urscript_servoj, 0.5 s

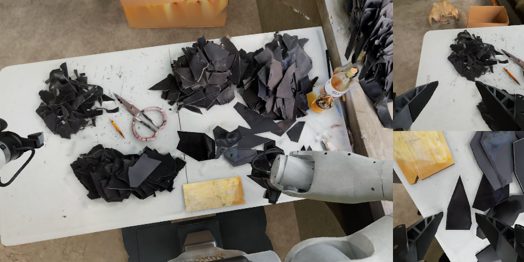R joints 20 -19 -70 -130 60 47 -5, 191 -263 17, 0 1 -100, 91 -42 -1, 66. L joints -26 0 43 -97 -90 41 4, 431 453 144, 49 -4 -87, -9 -100 0, 78. Camera 158 -10 987, 24 -4 -97, -16 -99 0
servoj([0.3431, -0.3401, -1.2226, -2.2686, 1.0550, 0.8230, -0.0857]) # right
rq_move(45) # right
servoj([-0.4455, -0.0072, 0.7570, -1.6971, -1.5719, 0.7165, 0.0733]) # left
rq_move(4) # left

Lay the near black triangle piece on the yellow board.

servoj([0.3503, -0.4048, -1.2651, -2.2524, 1.1124, 0.7661, -0.1326]) # right
rq_move(40) # right
rq_move(3) # left
